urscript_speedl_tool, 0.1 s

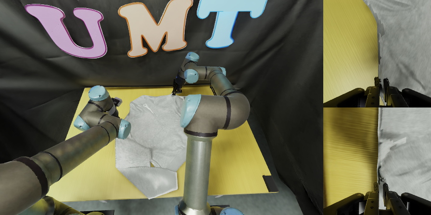R 95 824 765, -30 95 -5, 19 1 -98, 9. L -256 787 479, 5 99 12, 90 1 -43, 9. Camera 901, 1 79 61, 100 -1 0

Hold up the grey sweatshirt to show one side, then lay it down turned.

speedl(in_tool([-0.029, 0.000, 0.009, -0.04, 0.00, -0.14]), a=5) # right
rq_move(254) # right
speedl(in_tool([-0.049, 0.037, -0.003, 0.06, -0.02, -0.18]), a=5) # left
rq_move(254) # left
